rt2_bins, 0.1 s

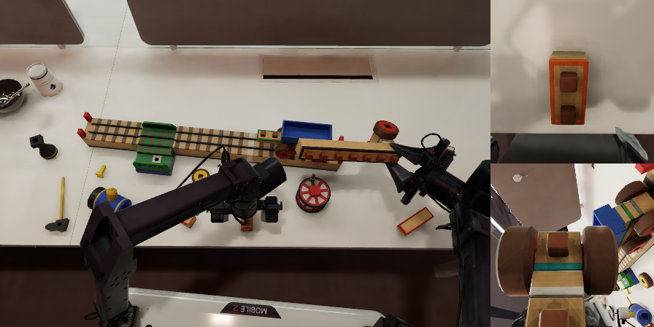R 370 -280 243, 70 67 -23, -42 12 -90, 31. L 251 28 83, 1 -1 -100, 8 -100 1, 83. Camera 15 5 878, 43 4 -90, 8 -100 0

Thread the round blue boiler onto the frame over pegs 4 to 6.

0 124 133 123 127 128 133 255 126 133 137 127 126 130 13
